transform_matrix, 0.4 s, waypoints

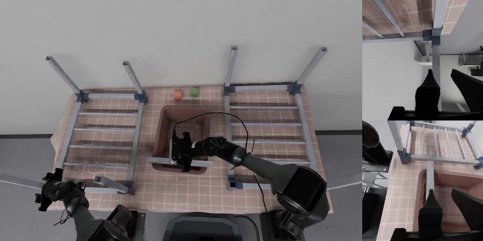R 236 99 140, 10 67 -73, 99 -2 11, 45. L 111 583 171, 16 85 -51, -98 18 0, 49. Camera 5 -2 941, 42 9 -90, 0 -100 -9
right matrix: -0.059 0.993 0.100 0.236 0.738 -0.024 0.675 0.099 0.672 0.114 -0.731 0.140; gripper: 0.045
left matrix: -0.097 -0.983 0.156 0.111 -0.499 0.183 0.847 0.583 -0.861 0.004 -0.509 0.171; gripper: 0.049

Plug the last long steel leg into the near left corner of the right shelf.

right matrix: 0.047 0.996 0.070 0.218 0.695 -0.083 0.714 0.112 0.717 0.015 -0.696 0.148; gripper: 0.044
left matrix: -0.096 -0.983 0.156 0.112 -0.500 0.183 0.847 0.583 -0.861 0.003 -0.509 0.171; gripper: 0.050
